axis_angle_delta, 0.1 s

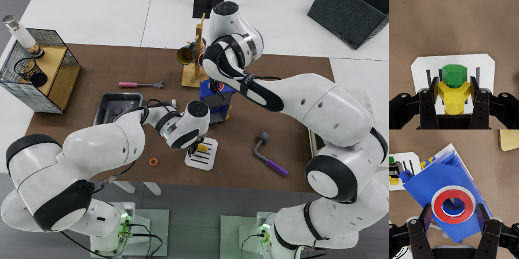R 513 -55 280, -1 -3 -100, 96 -28 0, 65. L 325 22 59, 0 3 -100, 97 -25 -1, 49. Camera -40 12 1045, 41 1 -91, 6 -100 1

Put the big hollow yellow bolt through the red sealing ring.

right position: -0.2 0.0 2.6; rotation: -0.11 0.11 -0.99 0.4; gripper: 6.5
left position: 0.2 -0.3 0.8; rotation: 0.31 -0.28 -0.91 12.2; gripper: 0.9
